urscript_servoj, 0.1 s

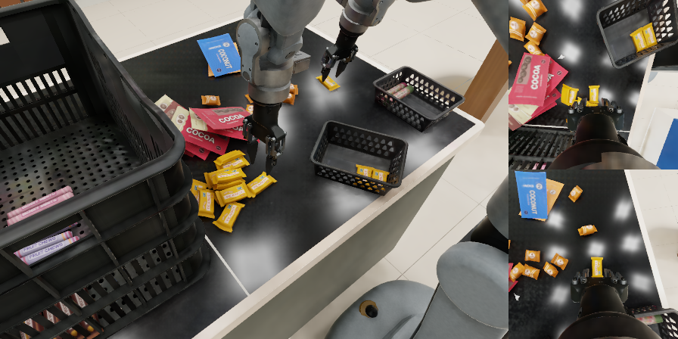R joints 13 59 -67 76 148 -31 64, 611 -165 33, 24 -3 -97, -15 -99 0, 47. L joints -59 -76 139 -99 -83 24 32, 433 232 66, -5 10 -99, -99 -12 3, 46. Camera 51 535 626, 52 -39 -76, -60 -80 0
servoj([0.2321, 1.0303, -1.1680, 1.3222, 2.5873, -0.5422, 1.1253]) # right
rq_move(137) # right
servoj([-1.0265, -1.3323, 2.4211, -1.7266, -1.4411, 0.4198, 0.5625]) # left
rq_move(139) # left

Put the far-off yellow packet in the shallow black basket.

servoj([0.2210, 1.0338, -1.1731, 1.3110, 2.5726, -0.5442, 1.1093]) # right
rq_move(139) # right
rq_move(141) # left
